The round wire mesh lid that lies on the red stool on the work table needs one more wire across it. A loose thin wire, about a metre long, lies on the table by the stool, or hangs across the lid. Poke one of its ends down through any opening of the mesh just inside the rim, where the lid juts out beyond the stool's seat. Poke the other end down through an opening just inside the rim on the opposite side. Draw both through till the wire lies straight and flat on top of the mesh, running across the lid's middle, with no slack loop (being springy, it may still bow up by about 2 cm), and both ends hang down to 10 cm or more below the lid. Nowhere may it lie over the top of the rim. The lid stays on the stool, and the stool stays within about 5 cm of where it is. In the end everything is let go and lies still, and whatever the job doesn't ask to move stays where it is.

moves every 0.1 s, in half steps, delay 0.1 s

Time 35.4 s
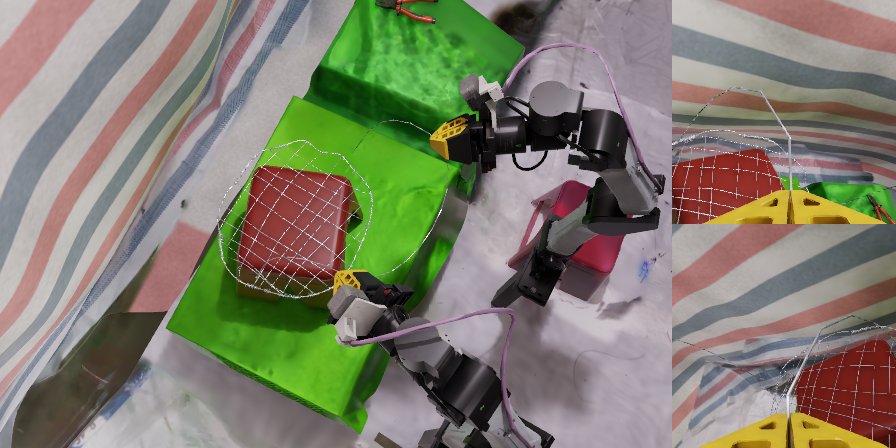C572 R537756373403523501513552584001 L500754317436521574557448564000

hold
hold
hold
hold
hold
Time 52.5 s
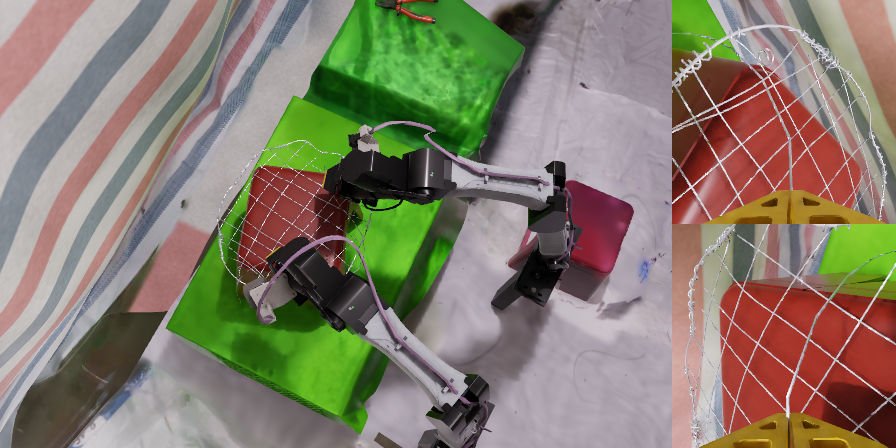C572 R496820378435570528572569495009 L470817338441567544461428557008

R510498509499508498517 L505518495497494487518
R508494508 L503516495497494489500
R516486504 L511506490496496491500
R525478500 L518500484496496491500
R532470496 L526494480496496493500
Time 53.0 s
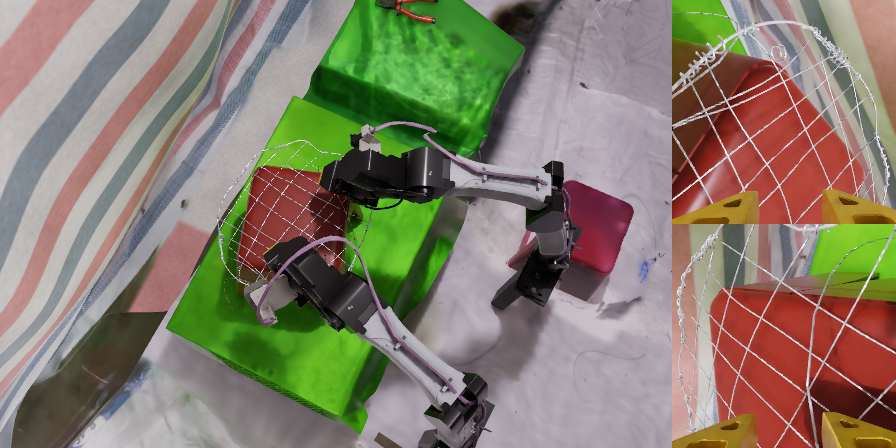C572 R497821378436572528573568492026 L471817337443569544458429556026

R541460494 L531486477497498495500
R536458497 L528482480
R532456498503504505500 L523478483
R523460500503502505500 L517482488
R518466501503502505500 L515490491
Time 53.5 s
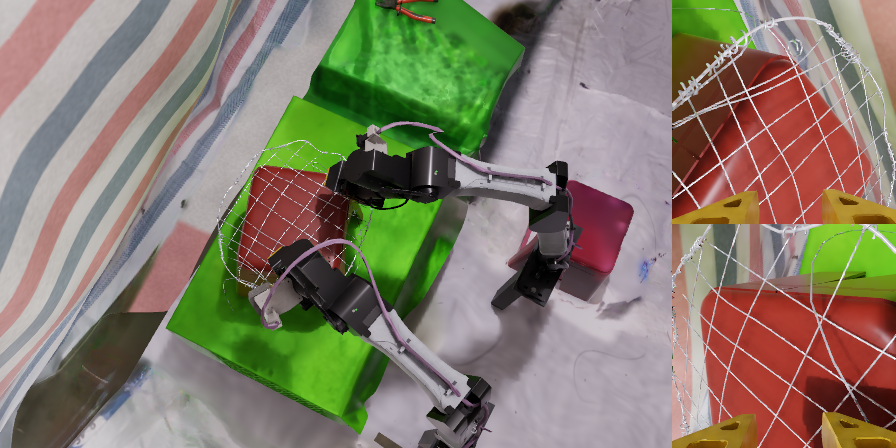C572 R500820378438574528574566491026 L473816335444571543456430557026

R516468500503502505500 L512492493
R514466501505502505500 L512490493
R514468501505502505500 L510490492
R510472501503502505500 L508488494
R506486500 L505488497
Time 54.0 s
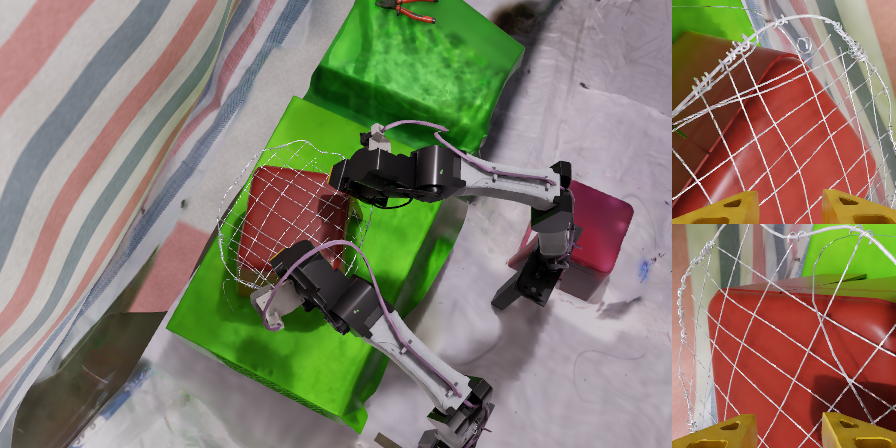C572 R501816378437572529573568491026 L475816334444572542455431557026

L500492498
R498510500
R498510500 L498504500
R498510501 L498504500
R498508500 L498504500
